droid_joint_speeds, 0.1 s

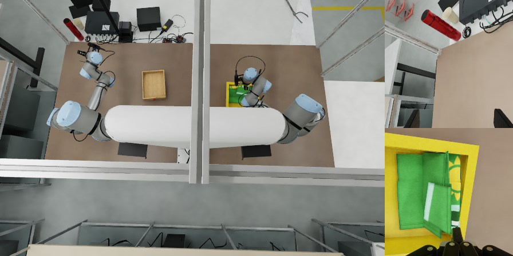R joints 51 -78 120 -96 106 -39, 489 -406 222, 24 -14 -96, 97 4 24, 0. L joints -79 -100 -84 -115 -84 -14, 687 860 285, 49 62 -62, 3 -72 -70, 87. Camera -196 13 1655, 21 0 -98, 1 -100 0

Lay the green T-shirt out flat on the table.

[-0.37, -0.43, -0.09, 0.84, -0.47, 0.49, 1.00, 0.00, 0.00, 0.00, 0.00, 0.00, 0.00, 0.00]
